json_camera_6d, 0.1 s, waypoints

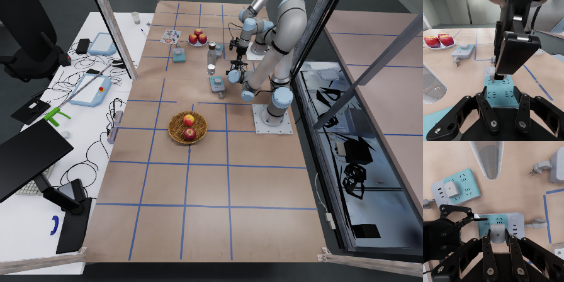R 196 -581 1402, -14 52 85, 18 -83 53, 36. L 192 -532 1410, 18 -43 88, 98 18 -11, 68. Camera 1024, 4 -49 -87
{"right": {"position": [0.196, -0.581, 1.402], "rotation": [-0.973, -0.229, -0.023, 0.181, -0.826, 0.534], "gripper": 0.036}, "left": {"position": [0.192, -0.532, 1.410], "rotation": [0.114, -0.884, -0.453, 0.977, 0.182, -0.110], "gripper": 0.068}}

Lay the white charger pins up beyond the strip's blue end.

{"right": {"position": [0.187, -0.582, 1.374], "rotation": [-0.911, -0.343, 0.231, 0.408, -0.660, 0.631], "gripper": 0.000}, "left": {"position": [0.175, -0.525, 1.368], "rotation": [-0.123, -0.826, -0.550, 0.949, 0.063, -0.308], "gripper": 0.068}}
